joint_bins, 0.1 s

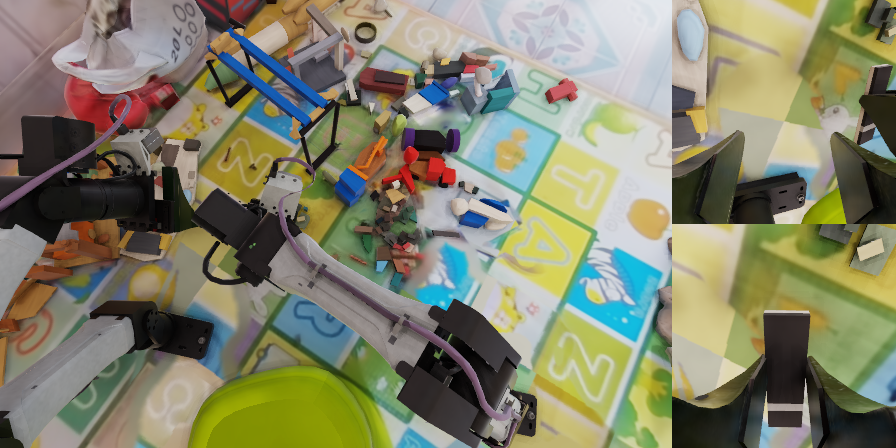R joints 68 124 99 -44 15 67, 201 143 70, 38 23 -89, 1 -97 -25, 30. L joints 11 60 47 -55 20 1, 203 290 134, 41 -27 -87, 3 -95 31, 71. Camera 95 -19 697, 26 6 -96, 21 -98 0

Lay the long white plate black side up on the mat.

128 136 139 120 130 128 57 125 126 125 130 121 128 212
